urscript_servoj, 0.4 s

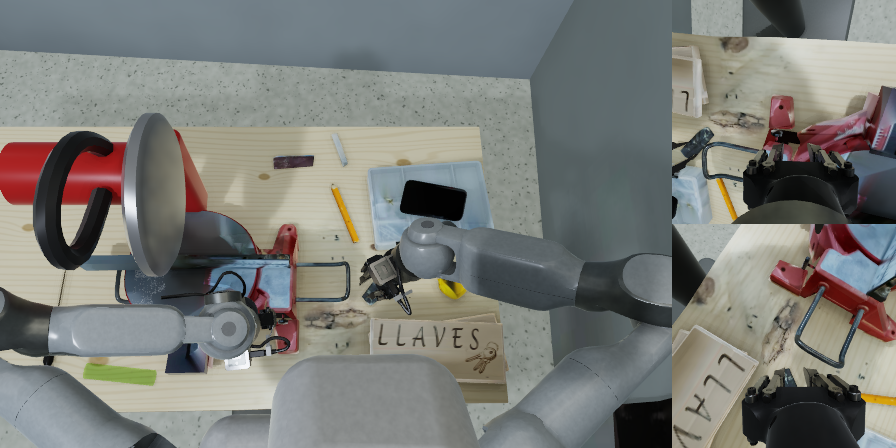R joints 34 39 -90 114 22 -24 -47, 367 -96 84, 0 28 -96, 87 48 14, 30. L joints 150 36 -92 -137 33 7 65, 295 126 118, 21 -11 -97, -10 99 -14, 39. Camera 50 -3 1294, 36 -2 -93, -2 -100 2
servoj([0.6000, 0.6723, -1.5785, 1.9932, 0.3791, -0.4152, -0.8257]) # right
rq_move(169) # right
servoj([2.6114, 0.6303, -1.5998, -2.3912, 0.5764, 0.1167, 1.1426]) # left
rq_move(144) # left

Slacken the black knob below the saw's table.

rq_move(171) # right
servoj([2.6307, 0.7838, -1.6165, -2.3639, 0.5729, 0.1276, 1.1828]) # left
rq_move(138) # left
